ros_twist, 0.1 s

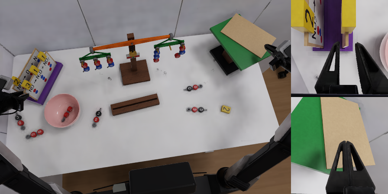R 452 -511 229, 87 30 -38, 46 -77 44, 0. L 440 461 127, 59 -29 -75, -45 -89 -1, 25. Camera 84 16 944, 32 -5 -95, -15 -99 0

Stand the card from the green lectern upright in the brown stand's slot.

right_twist: {linear: {x: 0.008, y: -0.110, z: 0.008}, angular: {x: -0.96, y: -0.74, z: 0.52}}
right_gripper: {position: 0.000}
left_twist: {linear: {x: 0.000, y: 0.000, z: 0.000}, angular: {x: 0.00, y: 0.00, z: 0.00}}
left_gripper: {position: 0.026}
